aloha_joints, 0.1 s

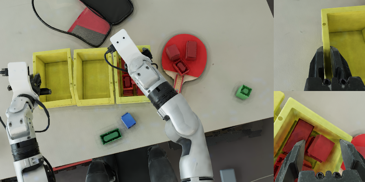R joints -82 -24 60 55 67 55 -10, 454 -118 83, 61 -5 -79, 29 -91 29, 55. L joints -53 27 0 39 -13 47 -15, 468 200 72, 79 -11 -60, -14 -99 0, 11. Camera 145 -45 838, 26 -6 -96, -23 -97 0
[-0.931, 0.465, 0.002, 0.683, -0.235, 0.823, -0.262, 0.13, -1.435, -0.419, 1.046, 0.965, 1.167, 0.966, -0.179, 0.66]

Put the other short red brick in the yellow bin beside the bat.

[-0.931, 0.465, 0.002, 0.683, -0.235, 0.823, -0.262, 0.00, -1.442, -0.425, 1.043, 0.955, 1.172, 0.981, -0.183, 0.67]
